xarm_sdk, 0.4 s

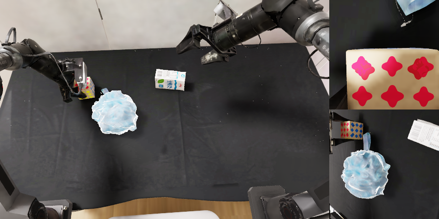R 382 -93 241, 13 69 -71, 17 -72 -67, 98. L 423 279 34, 8 -33 -94, -99 -14 -3, 56. Camera -6 3 684, 45 -2 -89, -5 -100 0
right.set_servo_cartesian([382.3, -93.2, 241.4, -136.8, -12.2, 2.0])
right.set_gripper_position(839)
left.set_servo_cartesian([423.3, 278.7, 34.1, -178.2, -19.5, -82.3])
left.set_gripper_position(476)

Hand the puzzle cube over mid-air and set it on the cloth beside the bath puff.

right.set_servo_cartesian([382.3, -93.2, 241.4, -136.9, -12.1, 1.9])
right.set_gripper_position(850)
left.set_servo_cartesian([420.0, 278.6, 29.3, -178.8, -19.6, -81.6])
left.set_gripper_position(130)
